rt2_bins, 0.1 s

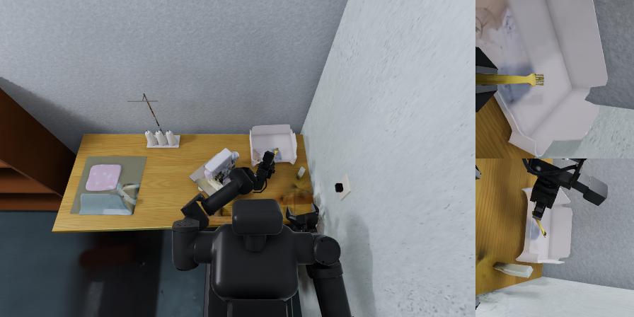R 253 -229 158, 95 14 -29, 16 -99 2, 107. L 509 -114 83, 74 -35 -57, -43 -90 0, 12. Camera -155 39 1379, 47 2 -88, 1 -100 -1

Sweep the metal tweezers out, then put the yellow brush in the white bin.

0 128 128 128 128 128 128 0 132 126 128 128 128 128 255
